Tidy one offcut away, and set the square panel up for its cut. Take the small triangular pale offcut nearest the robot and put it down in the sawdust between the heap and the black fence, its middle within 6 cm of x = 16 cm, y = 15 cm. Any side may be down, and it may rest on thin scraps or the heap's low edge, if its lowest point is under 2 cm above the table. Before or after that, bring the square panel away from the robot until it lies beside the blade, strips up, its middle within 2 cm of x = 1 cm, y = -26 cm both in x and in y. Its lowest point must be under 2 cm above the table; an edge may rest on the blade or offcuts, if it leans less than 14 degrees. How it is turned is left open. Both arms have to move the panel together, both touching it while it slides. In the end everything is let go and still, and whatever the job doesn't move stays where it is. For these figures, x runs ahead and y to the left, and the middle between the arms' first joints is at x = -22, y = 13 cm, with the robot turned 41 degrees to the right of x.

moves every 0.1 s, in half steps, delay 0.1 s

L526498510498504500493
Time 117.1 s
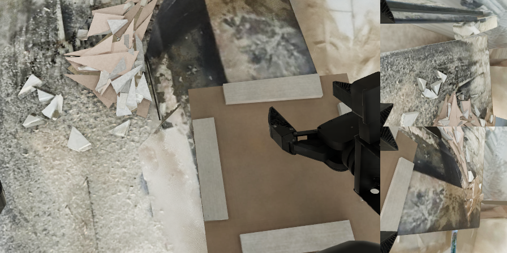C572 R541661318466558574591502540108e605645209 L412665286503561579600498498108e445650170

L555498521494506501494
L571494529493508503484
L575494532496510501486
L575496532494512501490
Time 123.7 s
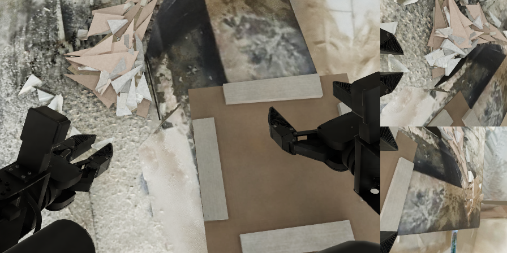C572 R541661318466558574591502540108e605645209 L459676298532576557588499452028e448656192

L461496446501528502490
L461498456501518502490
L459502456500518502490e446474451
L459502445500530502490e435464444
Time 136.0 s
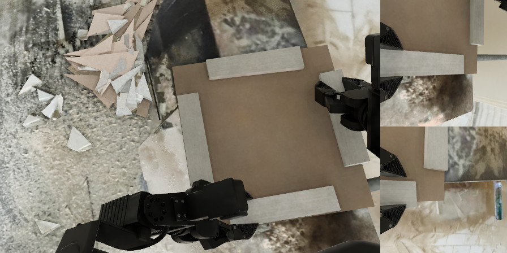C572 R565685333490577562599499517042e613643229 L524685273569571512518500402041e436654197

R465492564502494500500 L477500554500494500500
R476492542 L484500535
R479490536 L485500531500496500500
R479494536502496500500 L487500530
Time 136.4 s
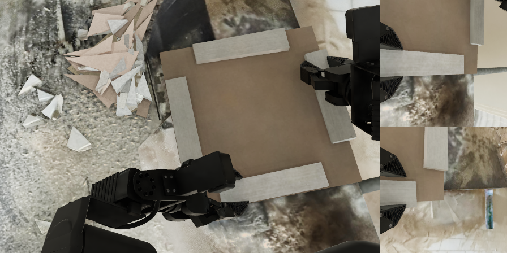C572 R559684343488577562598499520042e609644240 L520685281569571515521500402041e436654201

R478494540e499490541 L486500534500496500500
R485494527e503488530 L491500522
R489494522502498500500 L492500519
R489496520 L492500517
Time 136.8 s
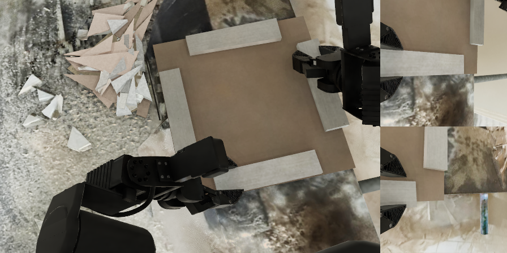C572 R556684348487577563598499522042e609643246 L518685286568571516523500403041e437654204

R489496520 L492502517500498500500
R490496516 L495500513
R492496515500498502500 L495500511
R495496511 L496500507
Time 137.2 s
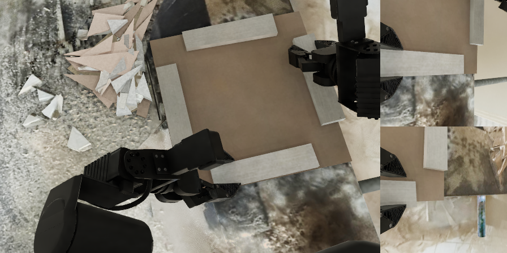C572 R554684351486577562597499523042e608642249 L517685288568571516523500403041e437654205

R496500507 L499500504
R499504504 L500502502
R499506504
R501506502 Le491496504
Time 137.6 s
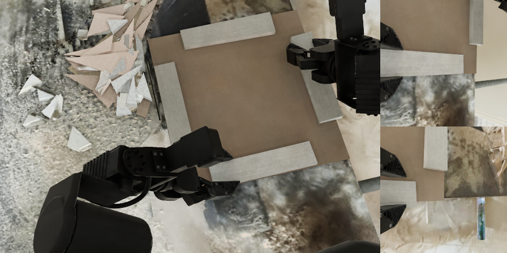C572 R554685352485577562597500524042e607642250 L517685289568571517524500403041e437654206

Le491496504
hold
hold
hold
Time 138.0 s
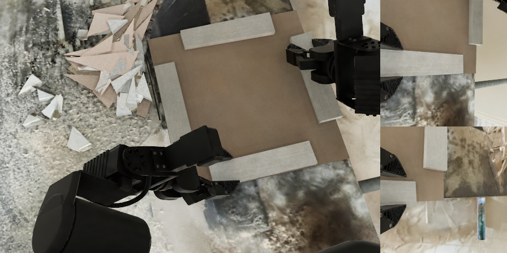C572 R554686352485577562597500524042e607642249 L517685289568571517524500403041e436654206

R502500500500500498526 L500500498500500500527
R502500500500500498526 L500500498500500500527
R500500500500500500521 L500500500500498500521
R500500500500500500508 L500500500500498500508
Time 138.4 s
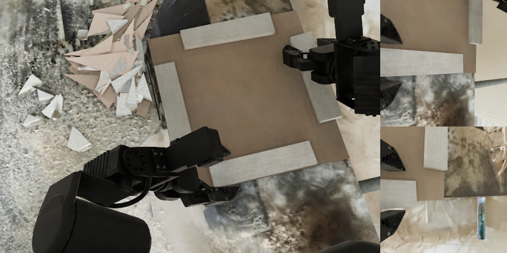C572 R554686352485577562597500524062e608642249 L517685289568571517524500403062e436654206

hold
hold
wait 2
R501478496 L496480499
R502458492 L492460498
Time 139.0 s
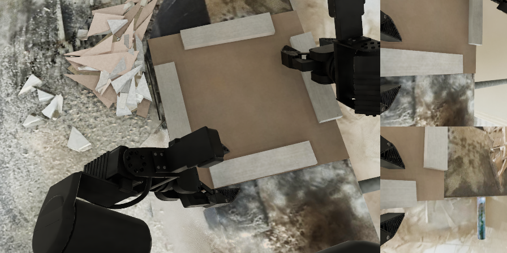C572 R554685352485577562597500524067e608642250 L517684289568571517524500403066e436654207

R502434492 L485440501
R501426486 L480430499
R503432488e522480511 L478438499
R503446488e533472510 L479448501
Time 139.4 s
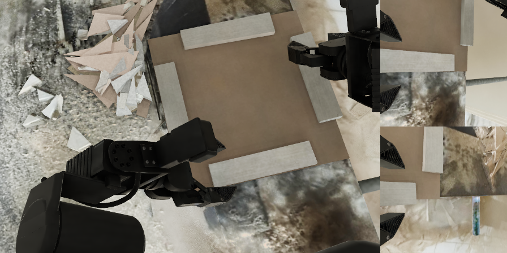C572 R554674348485577562597500524067e608641251 L514673288568571516524499403066e433652210

R506472493 L487472503
R499492498 L494488507
L498498501
hold
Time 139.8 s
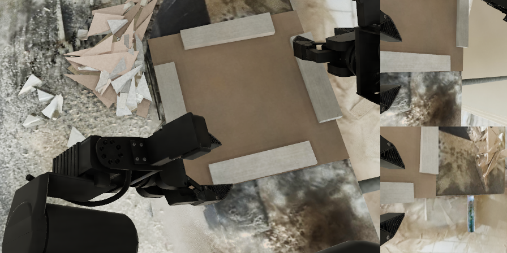C572 R555669347485577562597500523067e611638253 L512669288568571517524500403066e431651212

hold
hold
hold
hold
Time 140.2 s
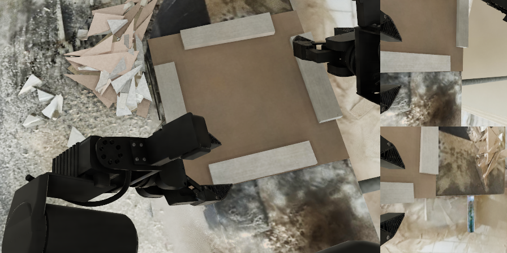C572 R555669347485577562597500523067e611638253 L512668288568571517524500403066e431651212

hold
hold
hold
hold
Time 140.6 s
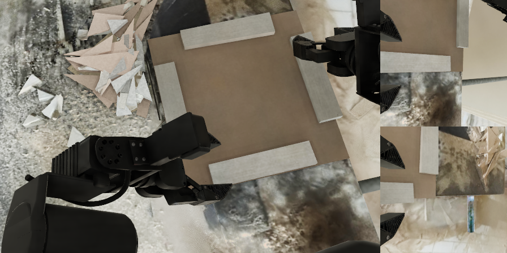C572 R555669347485577562597500523067e611638253 L512668288568571517524500403066e431651212

hold
hold
hold
hold
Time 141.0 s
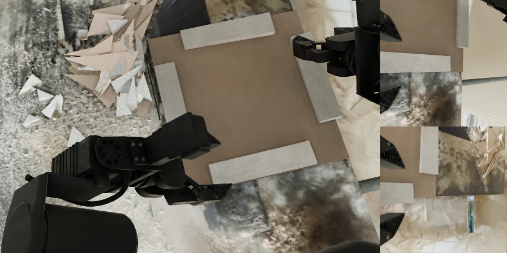C572 R555669347485577562597500523067e611638253 L512668288568571517524500403066e431651212

done
